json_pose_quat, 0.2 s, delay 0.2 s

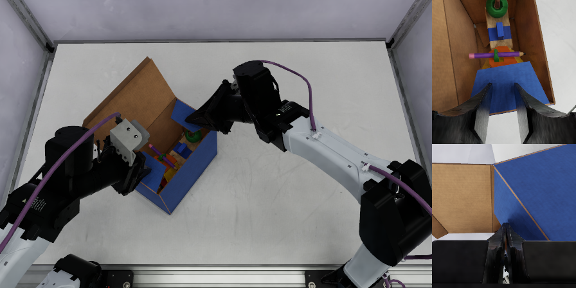R 354 61 205, 39 78 -49, -21 -45 -87, 0. L 234 163 207, 58 -57 -58, -71 -71 -1, 28. Camera -25 -3 869, 42 1 -91, 0 -100 -1
{"right": {"position": [0.354, 0.061, 0.205], "rotation": [0.489, -0.842, 0.194, -0.119], "gripper": 0.000}, "left": {"position": [0.234, 0.163, 0.207], "rotation": [0.172, 0.820, -0.342, 0.426], "gripper": 0.028}}

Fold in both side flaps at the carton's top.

{"right": {"position": [0.350, 0.065, 0.197], "rotation": [0.483, -0.846, 0.195, -0.113]}, "left": {"position": [0.236, 0.163, 0.205], "rotation": [0.168, 0.826, -0.330, 0.425]}}
